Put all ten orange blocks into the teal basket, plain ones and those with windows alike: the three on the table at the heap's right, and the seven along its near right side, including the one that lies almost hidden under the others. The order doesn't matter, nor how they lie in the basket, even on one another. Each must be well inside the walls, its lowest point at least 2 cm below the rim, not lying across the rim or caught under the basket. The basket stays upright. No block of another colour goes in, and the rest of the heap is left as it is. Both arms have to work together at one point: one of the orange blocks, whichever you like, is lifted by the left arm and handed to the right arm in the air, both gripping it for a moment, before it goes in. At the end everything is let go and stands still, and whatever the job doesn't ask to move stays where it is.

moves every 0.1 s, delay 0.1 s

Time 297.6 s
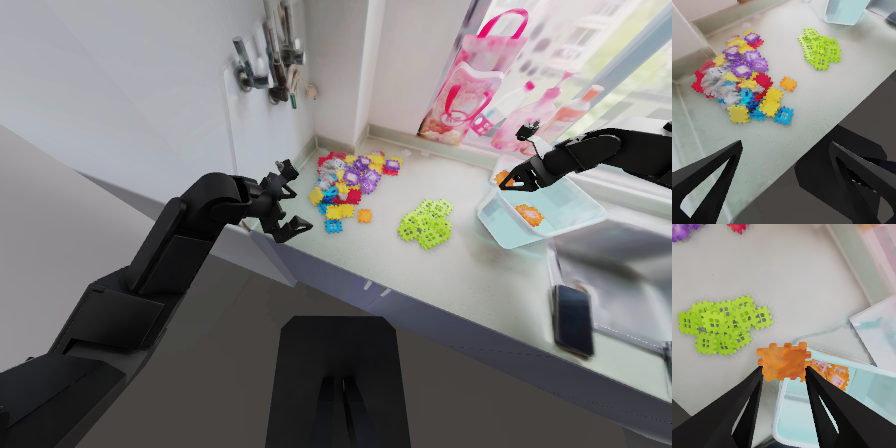C559 R619588338487594532588496548047e641514254 L480589316563570533546501411099e401584247

R567507493502515502500e505503482
R566515494503517503500
R546534493502515502500
R529550493501514502500
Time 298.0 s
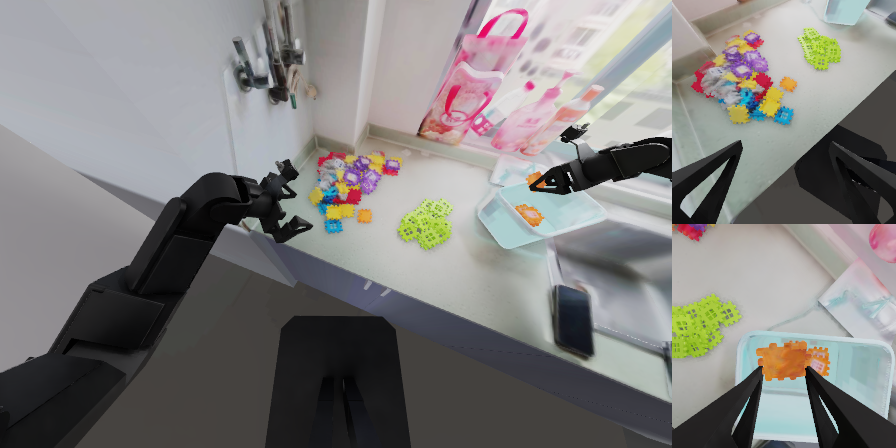C559 R639592339489590541595497531047e642516250 L480589316563570533546501411099e401584247

R510557490498507501500
R502557491496501499500
R500542494496499499500
R505532494496501499500
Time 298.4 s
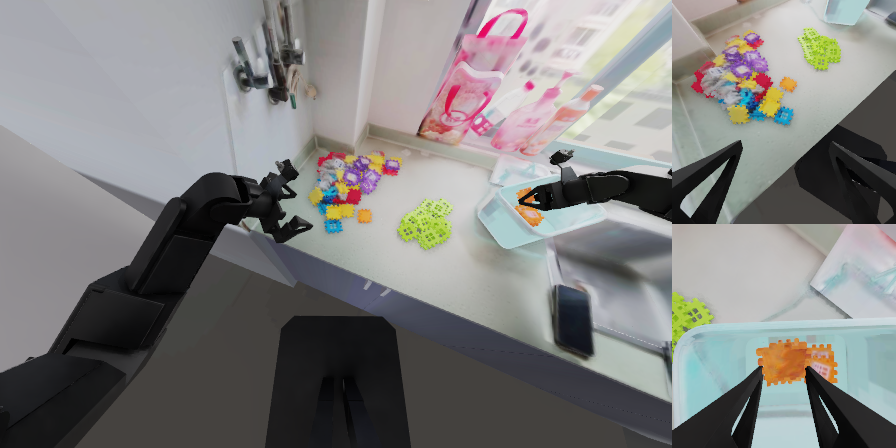C559 R640607338490590543597499525047e641520253 L480589316563570533546501411099e401584247

R507520494498501499519
R505514493497501499519
R503511492497500498513
R502510493
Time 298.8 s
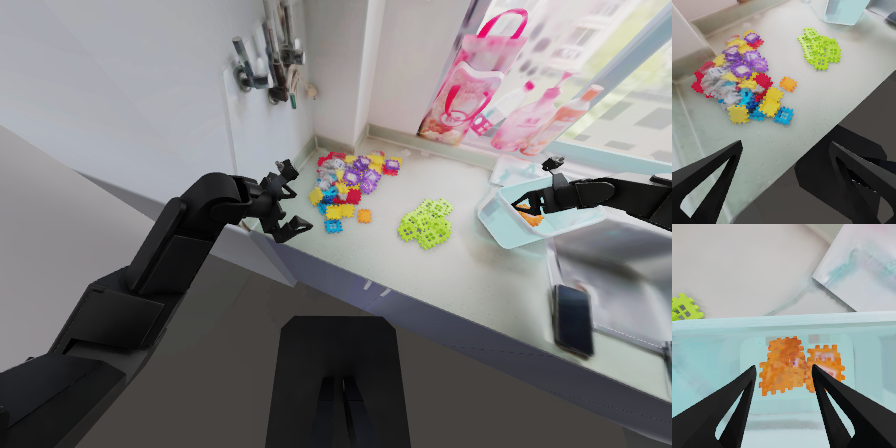C559 R641611338490590543597499525064e640523255 L480589316563570533546501411099e401584247

R501510493
R501510493
R500508495
R501504498
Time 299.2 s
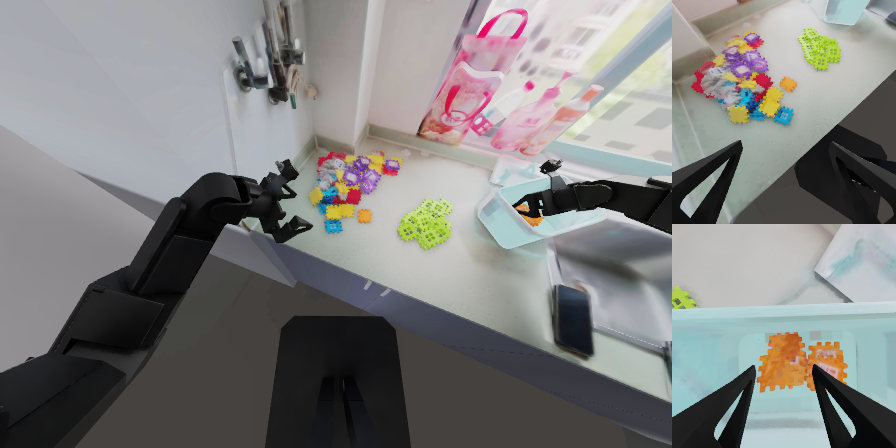C559 R641613337490591541597499525064e640523255 L480589316563570533546501411099e401584247

hold
hold
hold
hold
